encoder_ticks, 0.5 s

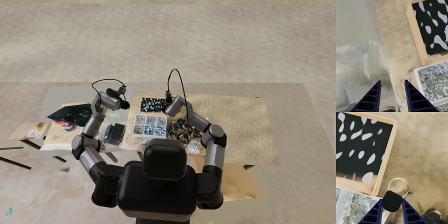R joints -82 -30 56 -74 -56 74 -48, 551 -16 104, 48 17 -86, 31 -95 -1, 26. L joints -52 55 -17 -87 58 85 78, 539 291 140, 48 -12 -87, -23 -97 1, 33. Camera -103 -42 1246, 48 3 -87, 7 -100 1
1115,1703,2686,1209,1408,2892,1500,26,1461,2677,1859,1059,2712,3021,2935,33

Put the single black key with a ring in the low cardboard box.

1063,1848,2666,1476,1371,2793,1275,0,1461,2678,1859,1057,2714,3021,2935,33
